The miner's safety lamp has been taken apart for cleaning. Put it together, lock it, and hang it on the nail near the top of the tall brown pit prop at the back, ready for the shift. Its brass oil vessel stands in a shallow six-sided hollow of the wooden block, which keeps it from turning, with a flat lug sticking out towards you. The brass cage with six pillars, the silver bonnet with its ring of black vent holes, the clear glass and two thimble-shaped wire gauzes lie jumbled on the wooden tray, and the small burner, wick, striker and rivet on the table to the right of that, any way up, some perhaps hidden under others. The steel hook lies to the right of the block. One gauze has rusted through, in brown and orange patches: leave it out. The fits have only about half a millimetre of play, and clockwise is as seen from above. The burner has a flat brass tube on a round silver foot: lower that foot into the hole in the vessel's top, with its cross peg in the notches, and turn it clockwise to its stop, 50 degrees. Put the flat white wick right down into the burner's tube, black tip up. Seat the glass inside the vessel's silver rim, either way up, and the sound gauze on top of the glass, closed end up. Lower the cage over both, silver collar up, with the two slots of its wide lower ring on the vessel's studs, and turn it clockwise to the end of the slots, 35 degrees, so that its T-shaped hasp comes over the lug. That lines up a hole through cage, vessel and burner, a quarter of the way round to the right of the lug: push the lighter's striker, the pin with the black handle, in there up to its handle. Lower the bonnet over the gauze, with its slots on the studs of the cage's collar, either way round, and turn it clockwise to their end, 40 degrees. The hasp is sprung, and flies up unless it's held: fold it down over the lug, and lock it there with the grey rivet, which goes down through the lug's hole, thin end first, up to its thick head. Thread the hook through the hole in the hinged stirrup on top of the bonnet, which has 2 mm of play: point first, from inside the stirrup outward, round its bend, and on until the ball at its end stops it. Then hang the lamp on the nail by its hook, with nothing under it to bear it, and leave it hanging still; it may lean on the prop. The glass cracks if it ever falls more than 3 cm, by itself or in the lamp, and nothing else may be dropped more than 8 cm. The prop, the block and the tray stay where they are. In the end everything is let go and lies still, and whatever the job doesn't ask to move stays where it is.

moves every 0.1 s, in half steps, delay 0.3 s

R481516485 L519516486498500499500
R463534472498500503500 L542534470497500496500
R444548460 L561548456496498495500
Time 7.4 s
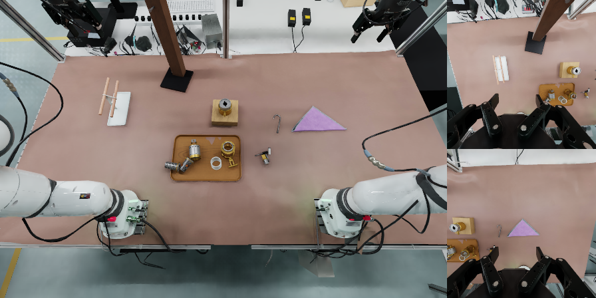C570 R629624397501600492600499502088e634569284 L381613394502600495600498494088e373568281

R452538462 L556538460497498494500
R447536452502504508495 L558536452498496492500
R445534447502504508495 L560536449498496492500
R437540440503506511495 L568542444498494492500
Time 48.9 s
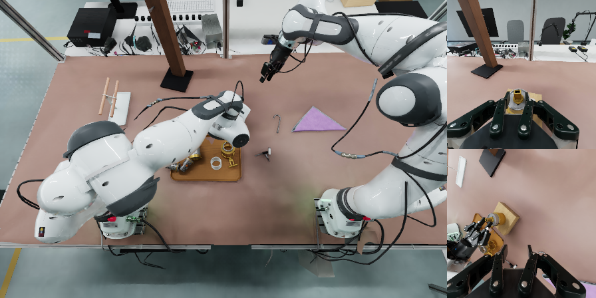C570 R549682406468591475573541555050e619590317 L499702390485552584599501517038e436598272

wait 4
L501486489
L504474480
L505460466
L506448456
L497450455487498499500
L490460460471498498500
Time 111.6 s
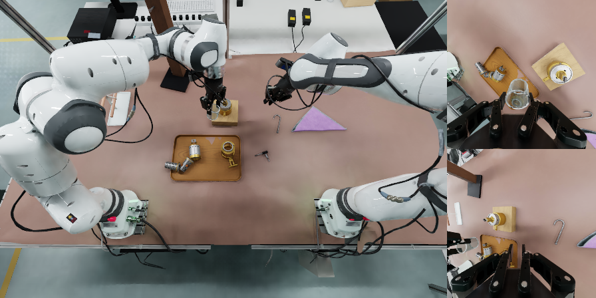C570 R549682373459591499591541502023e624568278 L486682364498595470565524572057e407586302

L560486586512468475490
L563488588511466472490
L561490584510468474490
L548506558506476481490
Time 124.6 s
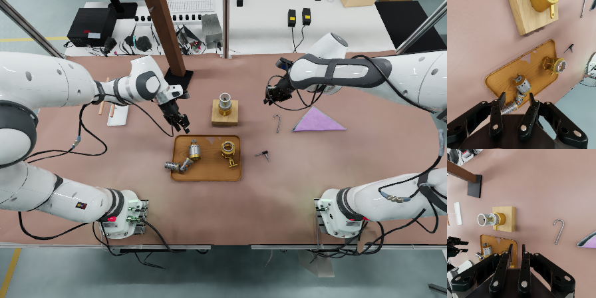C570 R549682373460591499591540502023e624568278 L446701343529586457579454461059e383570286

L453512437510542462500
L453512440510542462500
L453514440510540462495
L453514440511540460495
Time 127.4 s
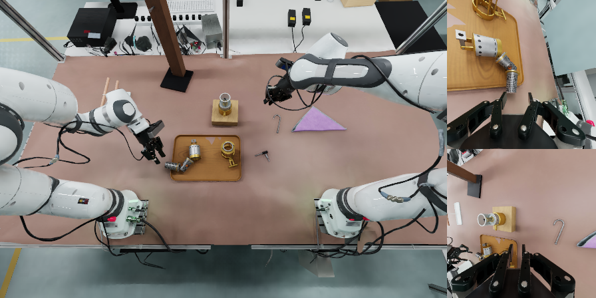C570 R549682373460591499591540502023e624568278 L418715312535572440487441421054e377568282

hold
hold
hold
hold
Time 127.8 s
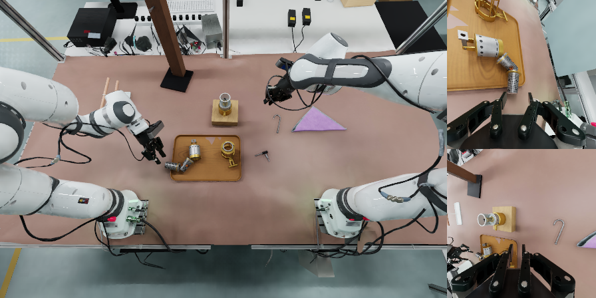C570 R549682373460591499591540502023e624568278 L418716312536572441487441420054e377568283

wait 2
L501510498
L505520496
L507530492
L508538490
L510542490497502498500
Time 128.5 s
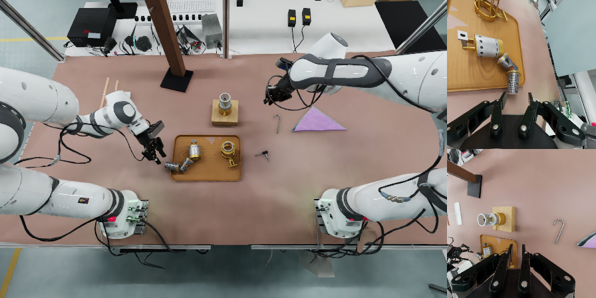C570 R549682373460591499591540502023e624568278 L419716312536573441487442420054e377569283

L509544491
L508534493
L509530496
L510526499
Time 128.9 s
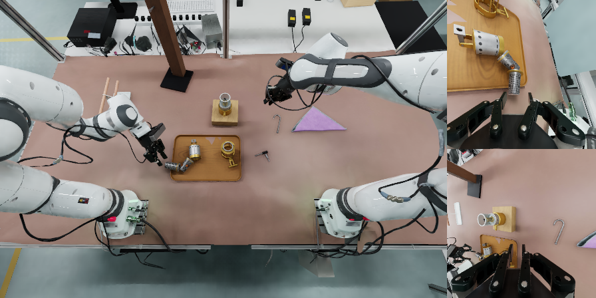C570 R549682373460591499591540502023e624568278 L419721310536573442488442420054e378570287

L511524501
L512520502
L512520502
L513520501
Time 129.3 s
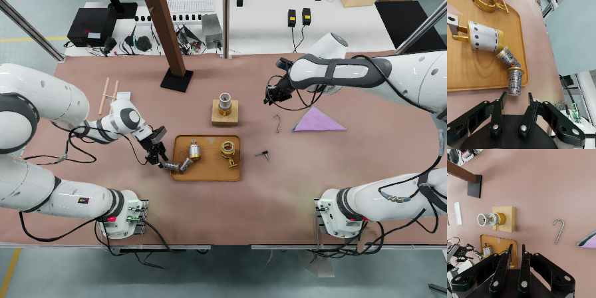C570 R549682373460591499591540502023e624568278 L419724309536572441488441420054e379571290

L512520502
L511518501
L510514503
L510510506
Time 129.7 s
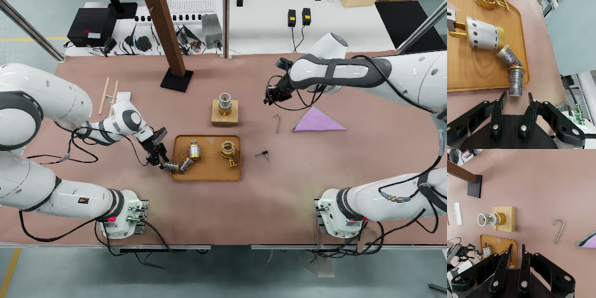C570 R549682373460591499591540502023e624568278 L420727308536572441488441420054e379572292

L510506506
L510506506
L509504505
L507504504
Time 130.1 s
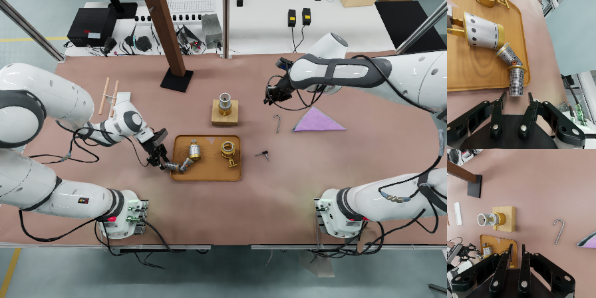C570 R549682373460591499591540502023e624568278 L420728308536572441488441420054e379573294

L503504502
L499502502
L496500500
L495498502501500498492
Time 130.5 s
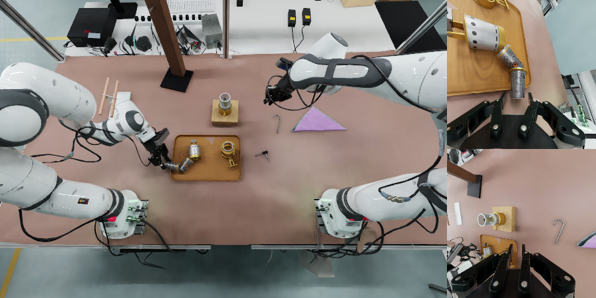C570 R549682373460591499591540502023e624568278 L421729309536572441486441420054e380573295

L496498500501500498492
L498498499500500500493
hold
L499498497
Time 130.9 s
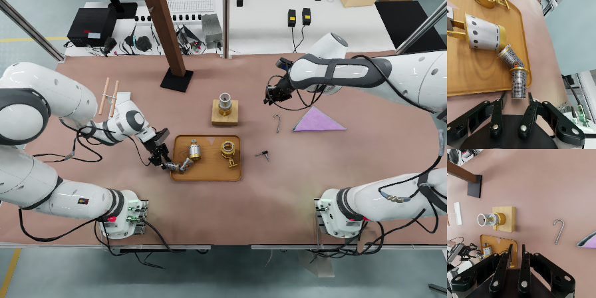C570 R549682373460591499591540502023e624568278 L421729309536572441486441420050e380574296

L499498497
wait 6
L499498497500500500495
hold
hold
hold
hold
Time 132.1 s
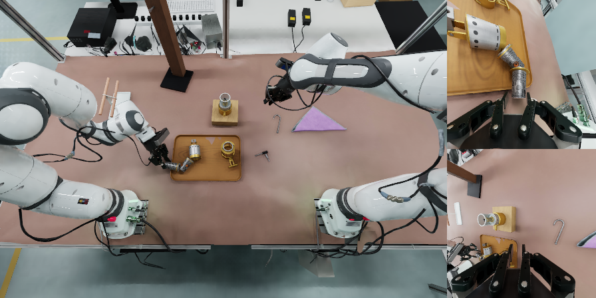C570 R549682373460591499591540502023e624568278 L421729309536572441486441420041e380574296

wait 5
L500496500500500500460
L500496500500500500460
L500496500500500500461
L500498500500500500465
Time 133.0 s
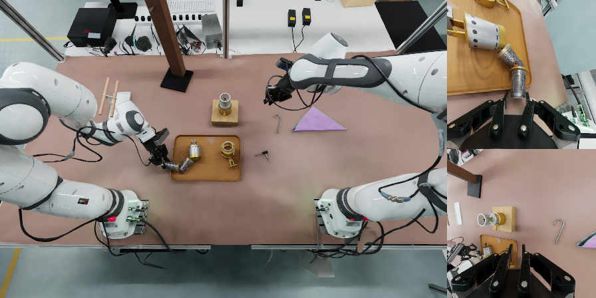C570 R549682373460591499591540502023e624568278 L421729309536572440486441420039e380574296

L500498500500500500465
L500498500500500500465
hold
hold
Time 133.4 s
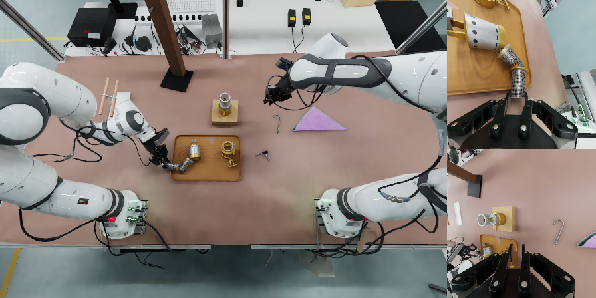C570 R549682373460591499591540502023e624568278 L421729309536572441486441420035e380574296

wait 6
L499496502
L499492502
L496486503
L494482503
L490476506
L485472506
L480466507
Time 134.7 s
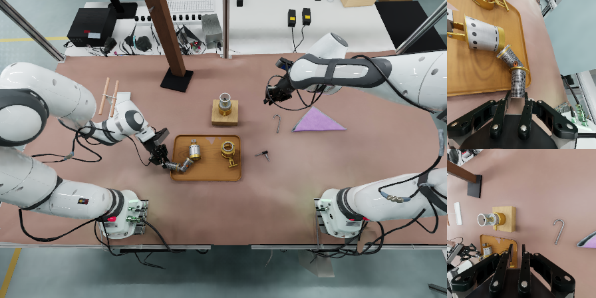C570 R549682373460591499591540502023e624568278 L421728309537571440486441421035e380573295

L476462507
L476458507
L477454505
L477448504
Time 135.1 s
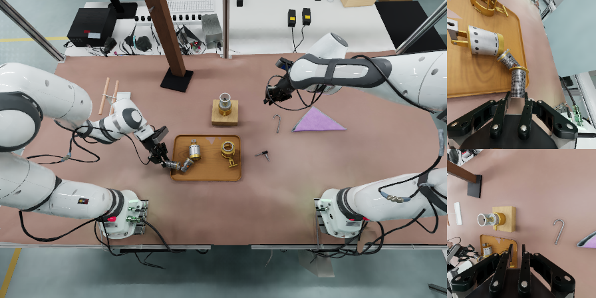C570 R549682373460591499591540502023e624568278 L422723309538571441486441421035e379571290

L478444502
L480424507510510515490
L481404514520518525490
L493392528527526533490
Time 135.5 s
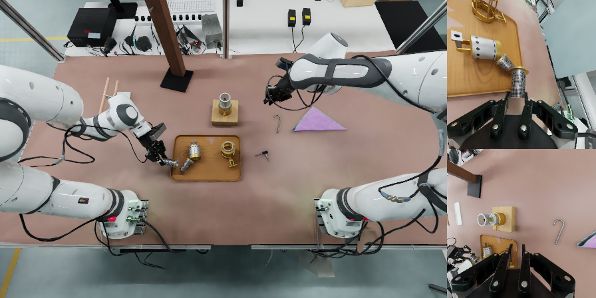C570 R549682373460591499591540502023e624568278 L421716310538570440486441421035e378568282

L511386538532530536490
L528394552532534536490
L539406565531536535490
L549422577529538534490
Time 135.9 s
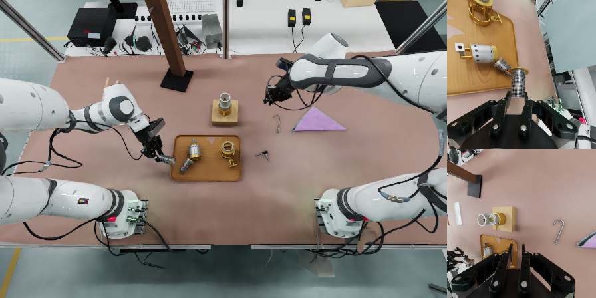C570 R549682373460591499591540502023e624568278 L420704311527578443485445418035e377566269

L557434587525538532490
L562446589523538529490
L566456591520538525490
L557474579513530518490
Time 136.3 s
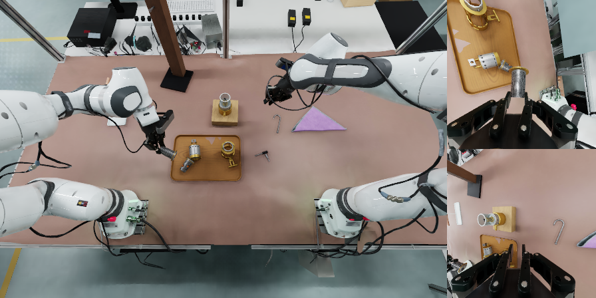C570 R549682373460591499591540502023e624568278 L427688319500590457478458412035e378565256

L560482581511528517490
L563484588513530518490
L557488579511526517490
L566486582512528516490
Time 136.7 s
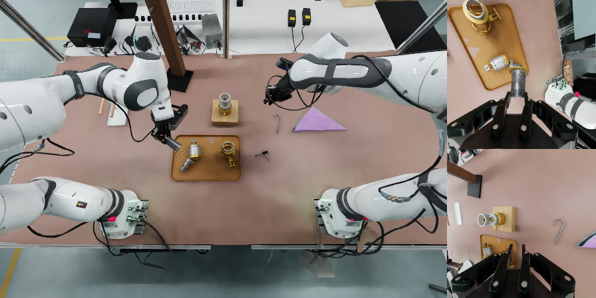C570 R549682373460591499591540502023e624568278 L434680327484594469468465412035e380566260

L572486585514532517490
L563488581513528514490
L571490583516528513490
L574490589517530514490
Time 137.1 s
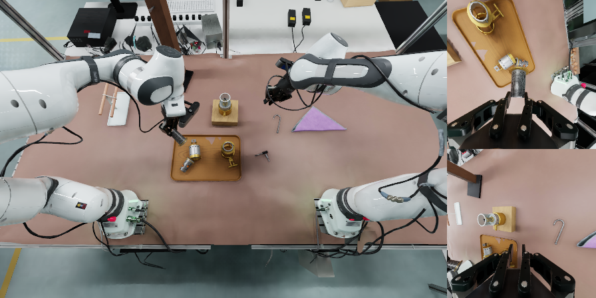C570 R549682373460591499591540502023e624568278 L441677336473594480459469414035e383566267

L567494581516526513490
L574494585517526511490
L579496589518528512490
L569500582517524510490
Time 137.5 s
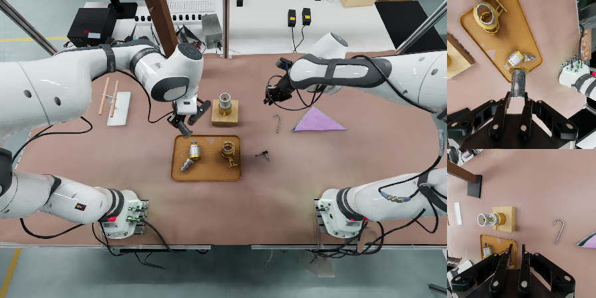C570 R549682373460591499591540502023e624568278 L448674343465593492450474418035e386567273

L575500583519526511490
L580500588523526513490
L572502581519524511490
L578504582522522510490
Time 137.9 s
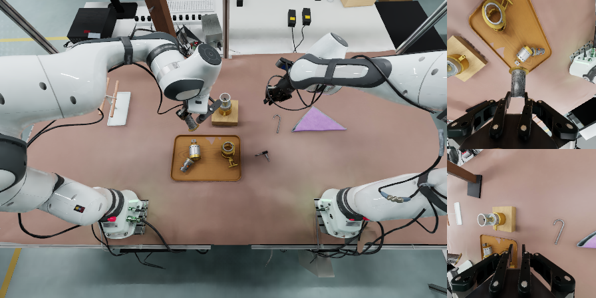C570 R549682373460591499591540502023e624568278 L457671352460591508439480423035e391570280

L581504588524524511490
L572506581522520510490
L578506582524520511490
L582508587527522513490
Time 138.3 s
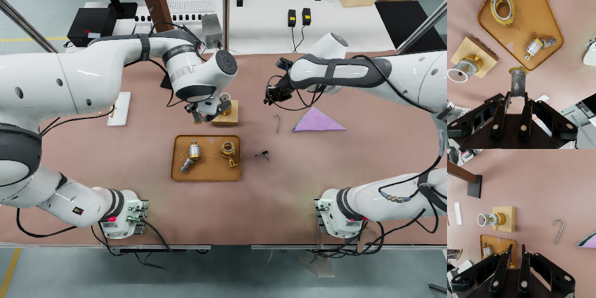C570 R549682373460591499591540502023e624568278 L464669360457587523432485428035e395572284

L573510579524518511490
L578512582525518512490
L580512588530518512490
L571512583525514512490
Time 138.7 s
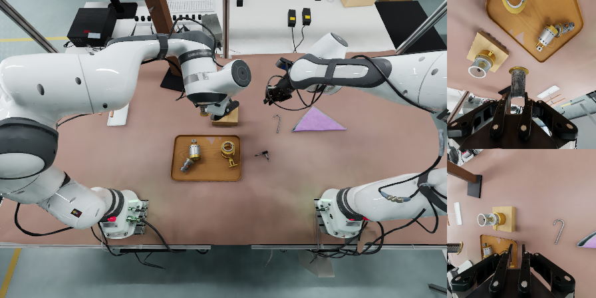C570 R549682373460591499591540502023e624568278 L473666368456581539425491435035e400575288

L575514583527514513490
L581514586531514515490
L573516579527512513490
L571524574527510513490
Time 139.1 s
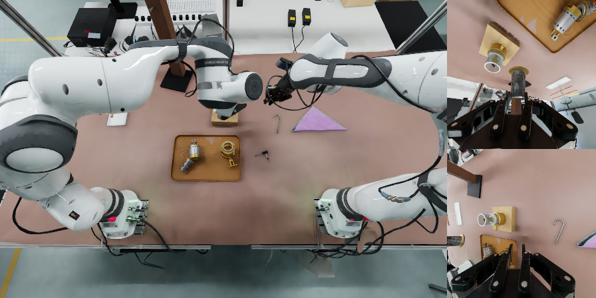C570 R549682373460591499591540502023e624568278 L482664377456571555419496441035e406580292

L566528571525508512490
L561528568525508512490
L555530562524506511490
L542530548516504509490
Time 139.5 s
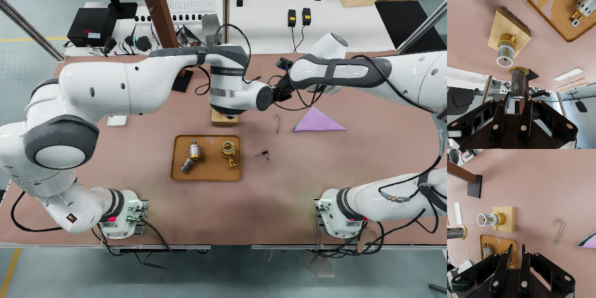C570 R549682373460591499591540502023e624568278 L490663385456559567416499446035e413586295

L532536538510502506490
L521540532506502506490
L516542529504502505490
L514538528504502505490
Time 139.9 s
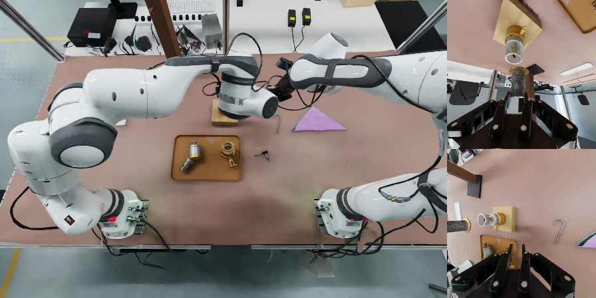C570 R549682373460591499591540502023e624568278 L495664389456553573415501448035e418590297

L515538527
L517540528
L518540526
L518540526
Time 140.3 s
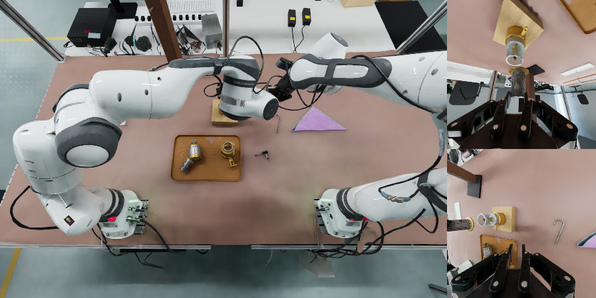C570 R549682373460591499591540502023e624568278 L495666389455552573415501447035e419592297

L518542526
L518538526
L518534526
L518530526
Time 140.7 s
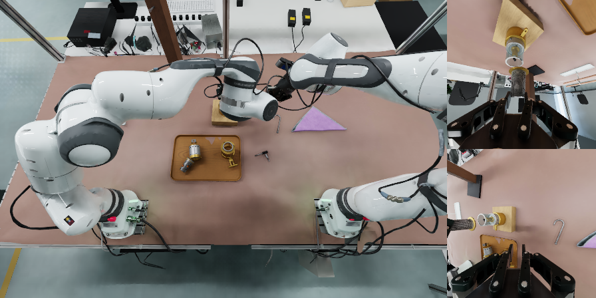C570 R549682373460591499591540502023e624568278 L495668390455552573415501447035e419592298

L518528526
L515528522
L514526517
L510518510
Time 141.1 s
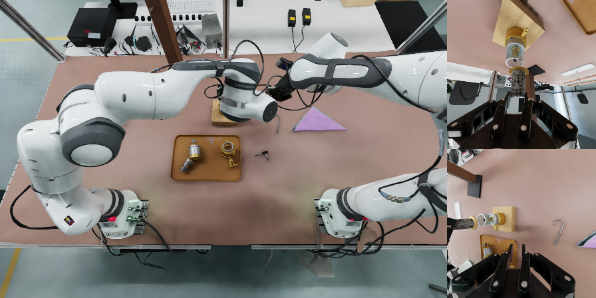C570 R549682373460591499591540502023e624568278 L495669391455550574415501448035e420594299

L506506506
L502496501
L499490497
L497492496
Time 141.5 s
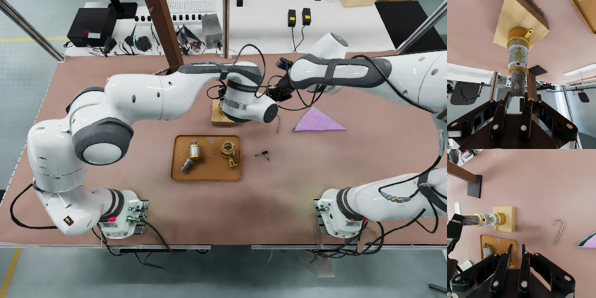C570 R549682373460591499591540502023e624568278 L497673393455550574415500448035e422597300

L496494495
L494496494
L493496496
L493496496
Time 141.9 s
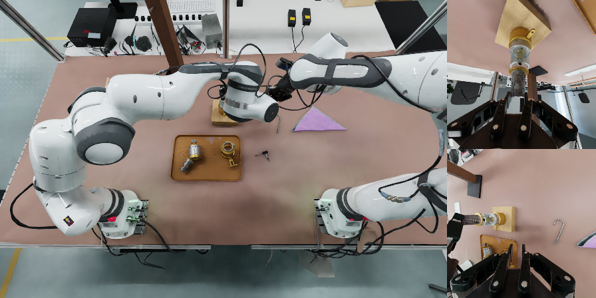C570 R549682373460591499591540502023e624568278 L498673393455550574415501448035e423597300

L493498496
L493500496
L493502496
L495502497
L496502500
hold
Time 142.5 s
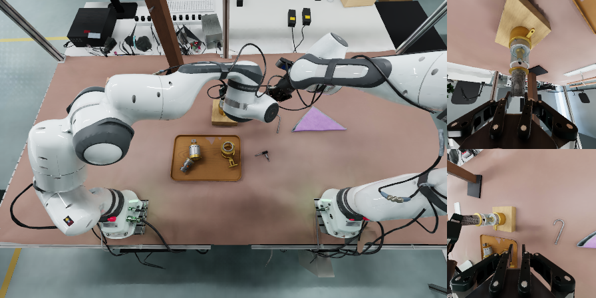C570 R549682373460591499591540502023e624568278 L498672393456550575414501448035e423597300

hold
hold
hold
hold
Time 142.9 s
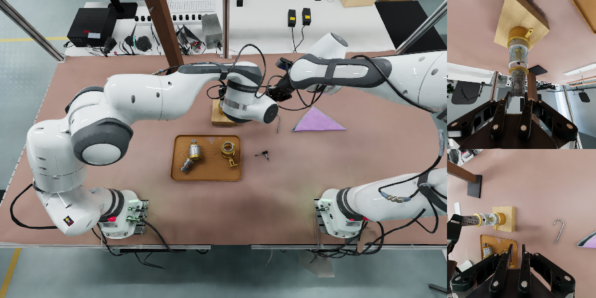C570 R549682373460591499591540502023e624568278 L497672393455549575414500449035e422596300

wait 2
L501502498497500496490
L499504497498498492490
L499506497498498492490
L496510495498498495490
L495514493
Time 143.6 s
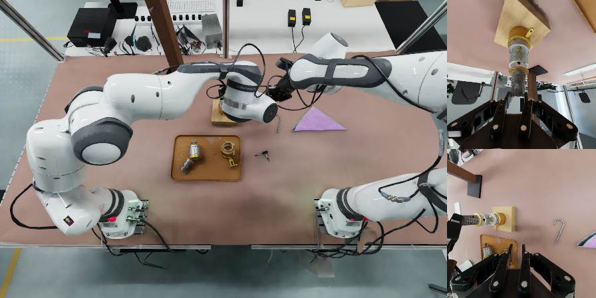C570 R549682373460591499591540502023e624568278 L497672393456550575414501449035e422596300

L496516491
L498514492500496496490
L499512493500496496490
L498508495500496496490
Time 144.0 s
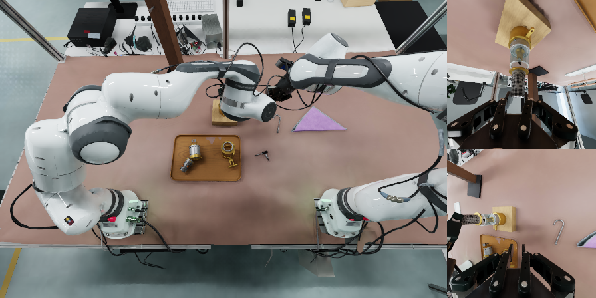C570 R549682373460591499591540502023e624568278 L497673394457551575414501450035e421596300

L500508496500496496490
L500506496500496496490
L500506496500496496490
L500508496500496496490
L500508496
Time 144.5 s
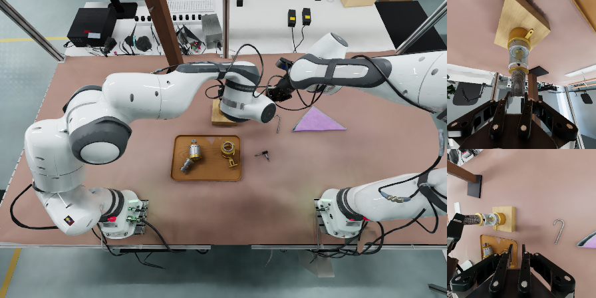C570 R549682373460591499591540502023e624568278 L497673393457551575414501450035e421596300

L500508496
L502508497
L503508499
L503508499
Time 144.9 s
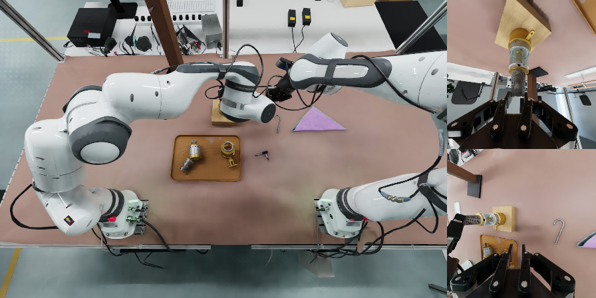C570 R549682373460591499591540502023e624568278 L497674393457551574414503448035e421596300

L503508499
L503508499
L502510501
L503510502
L503512502
L503514502
L503514502
L503514502
L503514502
L503514502
L503514502
L503514502
L503512502
L503512502
L503512502
L503512502
L503512502
L503512502
L503512502
L504512500
L506512501498500499490
L506512501
L508510502
L508510502
L508510502
L511510501
L511510501
L511510501
L511510501
L511512501
L511512501
L511512501
L511514501
L510514503
L508514502
L506514501
L503514502
L503514502
L503514502
L503514502
L503514502
L503514502
L503514502
L503514502
L503514502
L503514502
L503514502
L503514502
L503514502
L503514502
L503512502
L503508502
L503504502
L503498502
L503496502
L503494502
L503494502
L506494501
L506494501
L506496501
L506496501
L506496501
L506496501
L506496501
L506496501
L506498501
L502494501
L500490500
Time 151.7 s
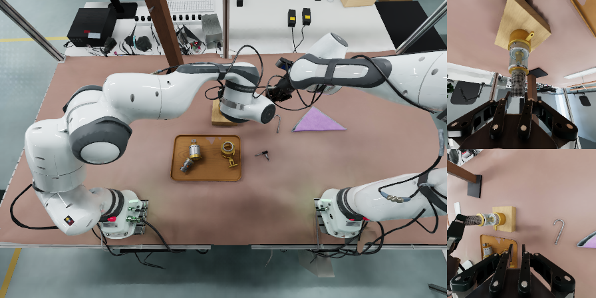C570 R549682373460591499591540502023e624568278 L497675393457552574415503448035e421596300

L500490500
L500490500
L500492500
L500494500
L498498499
hold
